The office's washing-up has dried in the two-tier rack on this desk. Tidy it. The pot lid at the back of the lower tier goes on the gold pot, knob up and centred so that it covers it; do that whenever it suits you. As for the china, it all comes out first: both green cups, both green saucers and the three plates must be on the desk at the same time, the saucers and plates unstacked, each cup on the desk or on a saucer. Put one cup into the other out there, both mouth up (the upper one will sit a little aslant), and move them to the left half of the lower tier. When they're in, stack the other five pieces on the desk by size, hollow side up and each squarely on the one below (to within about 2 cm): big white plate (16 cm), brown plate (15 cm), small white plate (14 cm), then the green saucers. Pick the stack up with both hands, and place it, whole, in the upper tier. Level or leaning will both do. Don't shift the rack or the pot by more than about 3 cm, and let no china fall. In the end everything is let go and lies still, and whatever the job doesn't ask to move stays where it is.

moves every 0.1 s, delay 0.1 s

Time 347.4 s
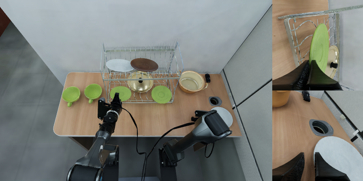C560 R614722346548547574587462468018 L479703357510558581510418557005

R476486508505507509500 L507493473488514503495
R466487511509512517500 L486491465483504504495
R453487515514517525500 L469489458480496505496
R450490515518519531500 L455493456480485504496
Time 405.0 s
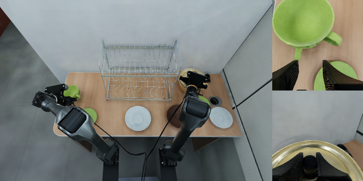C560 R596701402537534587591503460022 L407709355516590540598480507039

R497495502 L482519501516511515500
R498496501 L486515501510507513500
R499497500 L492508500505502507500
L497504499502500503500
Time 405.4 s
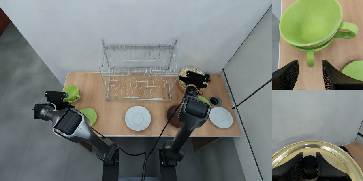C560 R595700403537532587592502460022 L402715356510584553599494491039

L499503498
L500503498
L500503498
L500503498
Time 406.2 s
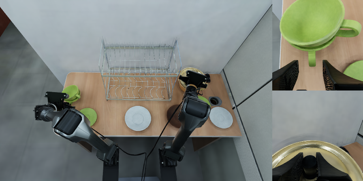C560 R595699403537532587592502460022 L401716356508584554600496491039

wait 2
R501505500 L501504503
R501510499 L501509506500498500500
R502516499 L501516511500497500500
R503524498 L503522515500497500500
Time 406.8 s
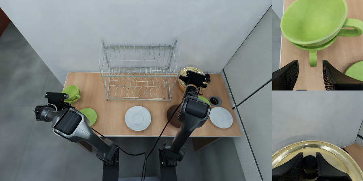C560 R595699403537531588592502460022 L401717356507583555600497492039

R502523498 L504520514500499500492
R501519499 L503515512500500501492
R501512499 L502508508500501501473
R501509499 L502504505500501500477
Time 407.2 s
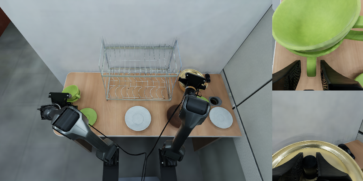C560 R595704403537531588592502460022 L401723359505584555600497495026

R501508499499500502514 L502502503500501500480
R501508499499500502511 L502502502500501500487
R501509499499500502508 L502502502500500499487
R501509499 L502501502500500499487
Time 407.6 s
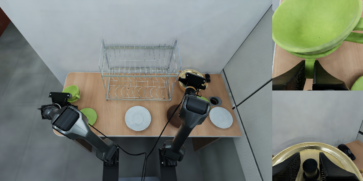C560 R595704403537530588592503460032 L401724360505583555600498495013

R502509498 L502501502
R501506498 L502501502
R501504499499500500508 L502499502
R500502499499500500508 L502496502
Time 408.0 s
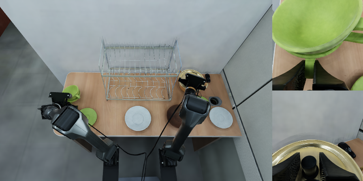C560 R596705403537531588592503460034 L401724360505583555600498495013

L502486502
L502477501
L502473501
L501470501
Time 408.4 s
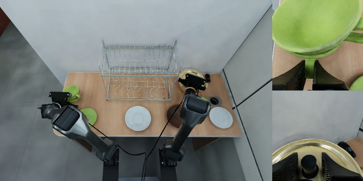C560 R596706403537531588592503460039 L402723360506584553600495496013

L498472502502502502490
L495474504503501504490
L494477504503500504490
L494478504503500504490
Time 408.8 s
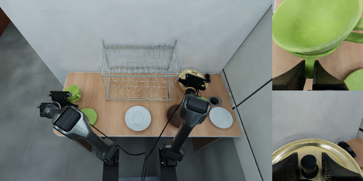C560 R596706403537531588592503460039 L404721359509585551600493494013

L493478505504500504490
L494478505504500504490
L494481504503500504490
L496489503502500502490
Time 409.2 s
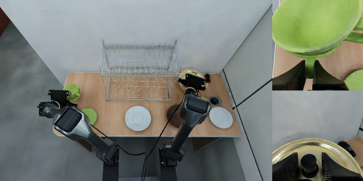C560 R596706402537532587592503460039 L403718360507585553600496494013

L498496501
hold
hold
hold
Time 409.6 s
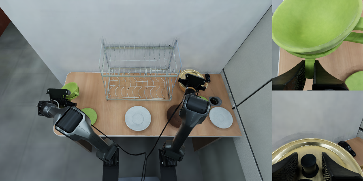C560 R596706402537532587592503460039 L402716360506584554600497493013

hold
R499498497 L507498497500495499490
R498497495 L515495494500492498490
R494489486 L534491486500484495490
R492481479 L550489481499478494490
R493476468499503502500 L561488476500475494490
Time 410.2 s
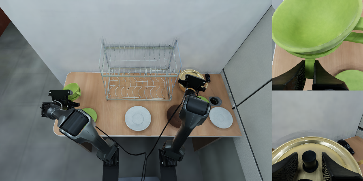C560 R594705399536533587592503460039 L409713357503584554600494505013

R496475461497505504500 L565489473500475495490
R504487448491511511500 L565490473500483500490
R512499437486517517500 L563489474499490504490
R510511428483518524492 L561490479500502510490
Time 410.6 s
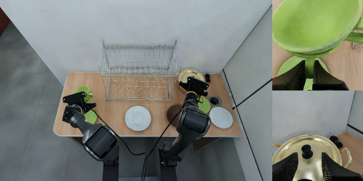C560 R593697385540539583588507453039 L434708348496585553595487528013

R503517424482517528492 L560491483501511515490
R493521424485514533492 L556491493506518518490
R485523426488513536495 L552490502512520518490
R476526431491508540493 L547487522515519512490
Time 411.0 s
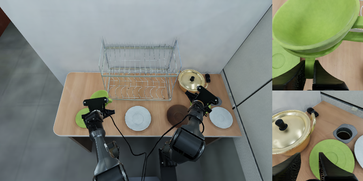C560 R596702360540566564572521433029 L457707341493585553599500513013

R469527438493504542495 L545482541516517506490
R465525445496501542495 L545483559511512500490
R463523447498500542500 L547487570506508495490
R463522450502505538500 L543498568503505495490
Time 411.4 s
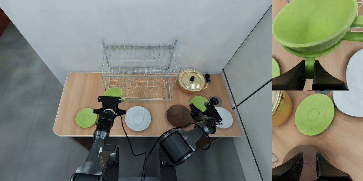C560 R589710339514582555552541425023 L469706346496581558600505499013

R463523452504511535500 L539509560501504495490
R471519465505512525500 L527515543502504497490
R478513477504511517500 L517517528504504499490
R487507489503505509500 L511513517505504500490
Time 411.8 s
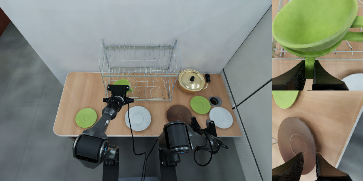C560 R578718322490581558520559422021 L481710364501584555600499499013

R492503496502501505500 L507512509503504501490
R495501500501499503500 L505510504501505501508
R495500501501498502500 L505509502500505502500
R495501501501498503500 L505508501500505502500
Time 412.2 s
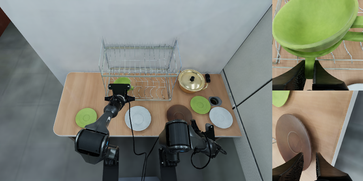C560 R577719319490580560514561422021 L482711367502582558600498500013

R495500501501498503500 L504508501500505502500
R496500501 L504508501500505502500
R498500501 L504508501500505502519
L504508500500504502519
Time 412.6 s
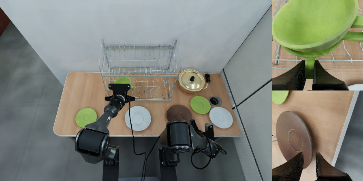C560 R576719320487579560514561422021 L482711368502581558600498498017

L502507498499503502510
L500505498
L498504497
L498503497
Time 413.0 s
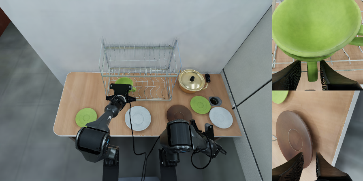C560 R576719320487579560514562422021 L483712368503581559600500495031

L498502498499500500508
L499501499499499500508
hold
hold
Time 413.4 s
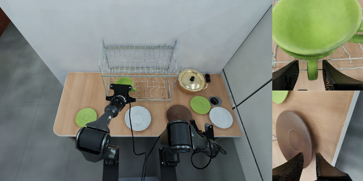C560 R576719320486579560514562422021 L483713368503581558600500494038

hold
hold
hold
hold
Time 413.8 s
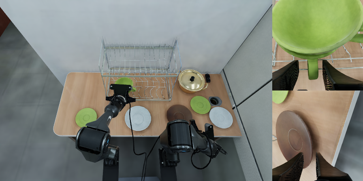C560 R576719320486579560514562422021 L483713368503582558600500495038

hold
hold
R500504502 L500496499
R500508505500501499500 L500493497
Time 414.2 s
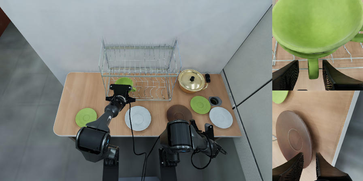C560 R576719320486579560514562422021 L483713367503582558600500495038

R500515507 L499483492
R499520509 L500472488
R499518508 L491471482499497497500
R500515507 L482475476495492494500
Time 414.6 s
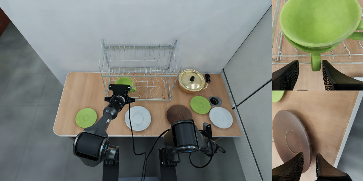C560 R575723322486578560514562423021 L482708364502582557600499497038

R500510508 L466491471489484489496
R499507510 L454503469485477484500
R498504510 L448511466484473480493
R498503508 L447513465484472478495
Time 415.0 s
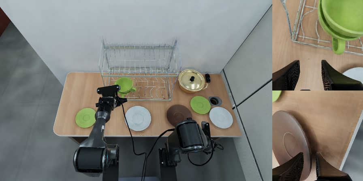C560 R575726325487579560515562423021 L472706356502588547598490515035

R498503504499502500486 L449512464489472476494
R499503502499502500486 L450513464492472475495
R499502500499502500488 L453514464500471476493
R500502499499502500492 L455515463505469478495
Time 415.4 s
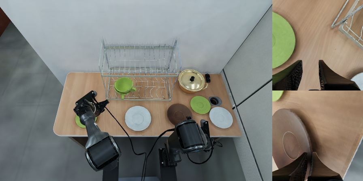C560 R575726327487578561515562423009 L453711344511593535580471553027

R500500498499502500492 L459516463510468481495
R500497498499502500492 L461517463513467482500
R500486499 L465517465516469484500
R500477500 L467517467517470485500
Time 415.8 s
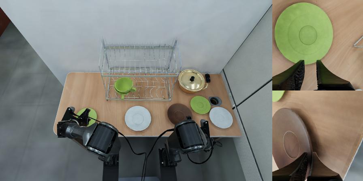C560 R575725327487578561515562423008 L435717329515585550538448576020

R500466501 L476513476515478489500
R499460501 L485508484512485492500
R498465501 L495503494507493496500
R497472502 L500500499504498498500
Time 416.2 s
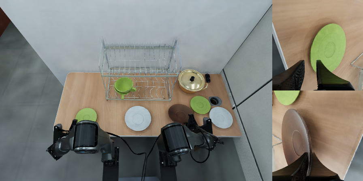C560 R575716327488579560514561422006 L425721321509576565510435575020

R497483502 L503499502503501499500
R499489502 L504499502503501499500
R500493502 L503499502
R501493503 L503498502
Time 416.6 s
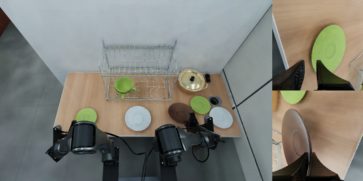C560 R574712327487580559513561422006 L425721321510575566509434574020

R501493503 L503499502
R501493503 L503500501
R501495502
R500497501
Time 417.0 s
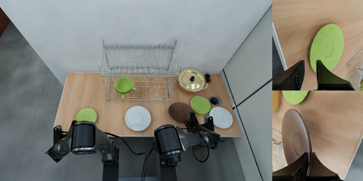C560 R574711327487579560514561422006 L426721321510573567509432573020

hold
hold
hold
hold
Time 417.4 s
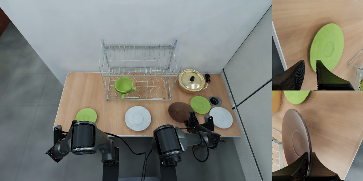C560 R574711327488579560514561422006 L426721321510573567509432573020

R491496502501496497495
R482492503502491494495
R458490508504479492495
R437492511505469491495
R422498511505461496495
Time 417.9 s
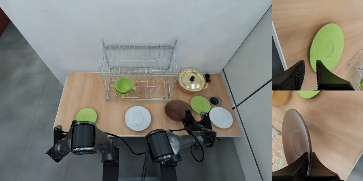C560 R567707330486578561530562427006 L426721321510573567509432573020

R417504509504458503495
R418511505502460509495
R419516502500462511495
R433524501498470509495
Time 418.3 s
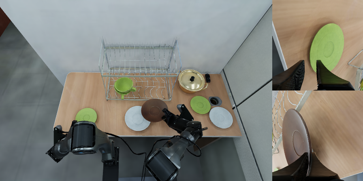C560 R539707333456574550559566454006 L426721321510573567509432573020

R446529500498477507495
R469527501499487503495
R486523501499494501495
R496515501
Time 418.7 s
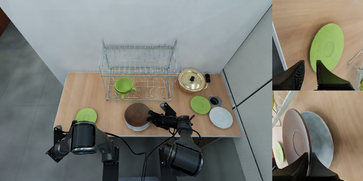C560 R521715334438570534563571469006 L426721321510573567509432573020

R499509499
R500506497
R499505496
R499505496
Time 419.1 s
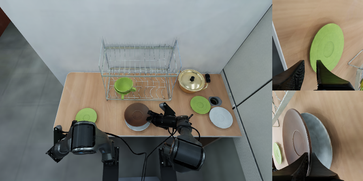C560 R521716335438570535564571470006 L426721321510573567509432573020

R499505496
R500504497
R500503498
hold
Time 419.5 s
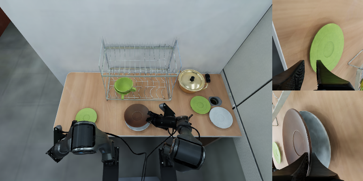C560 R521718334438571533564571469006 L426721321510573567509432573020

hold
hold
hold
R501503499501500499495
R502505498
